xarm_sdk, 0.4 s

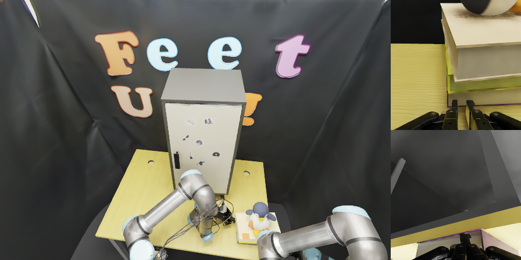R 271 -456 27, 46 66 -59, -83 56 0, 0. L 384 -162 23, -1 -82 -58, -100 1 0, 15. Camera -285 6 1500, 72 11 -68, 15 -99 -1
right.set_servo_cartesian([271.4, -455.7, 27.3, -179.6, 53.5, -124.0])
right.set_gripper_position(0)
left.set_servo_cartesian([383.9, -162.3, 23.0, 179.5, -54.7, -90.0])
left.set_gripper_position(148)

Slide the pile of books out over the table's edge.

right.set_servo_cartesian([309.7, -488.3, 9.0, -177.4, 72.4, -127.1])
right.set_gripper_position(486)
left.set_servo_cartesian([358.7, -154.1, 23.5, 179.7, -54.7, -89.0])
left.set_gripper_position(778)
